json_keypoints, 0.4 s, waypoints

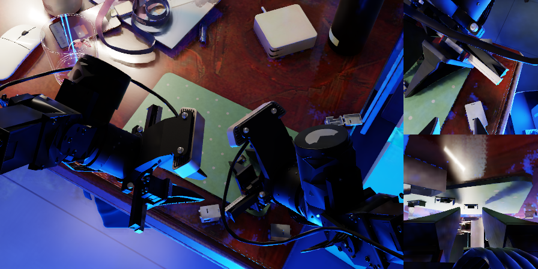R 377 -73 15, 63 52 -58, -64 77 0, 26. L 318 -7 54, -7 -82 -57, -100 8 0, 25. Camera 0 1 704, 52 -2 -85, 1 -100 3
{"right": {"points": [302.1, -135.4, 84.8, 392.0, -90.8, 15.1, 362.5, -55.4, 14.9]}, "left": {"points": [326.4, 91.5, 122.2, 295.7, -5.2, 54.4, 340.7, -8.8, 54.2]}}

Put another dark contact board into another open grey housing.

{"right": {"points": [303.0, -137.0, 81.9, 388.3, -85.7, 13.0, 367.8, -61.4, 13.0]}, "left": {"points": [326.4, 91.5, 122.3, 295.7, -5.2, 54.4, 340.7, -8.8, 54.2]}}
